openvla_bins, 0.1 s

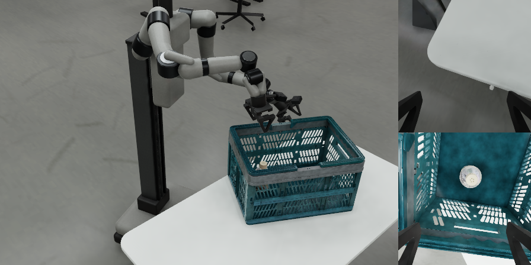R 231 -34 1697, 13 80 59, 36 51 -78, 89. L 479 -63 2203, 70 68 19, -46 65 -61, 89. Base. Camera 1250, 0 -83 -56

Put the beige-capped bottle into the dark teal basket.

128 128 128 128 128 128 255 128 128 128 128 128 128 253 128 128 128
